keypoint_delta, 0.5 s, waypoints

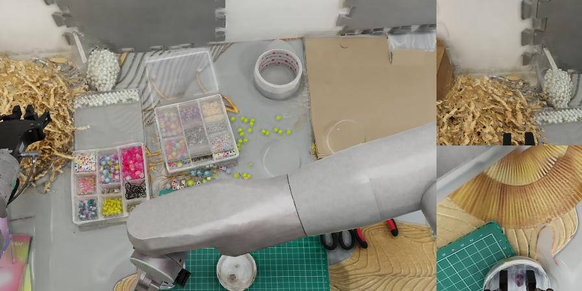R -96 837 131, -14 99 0, -89 -12 43, 18. L -316 697 363, -8 50 86, 100 1 8, 13. Camera 859, 0 92 40, 100 0 0

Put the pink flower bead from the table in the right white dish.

R502470560504501499499500509 L500500500504500500495500500
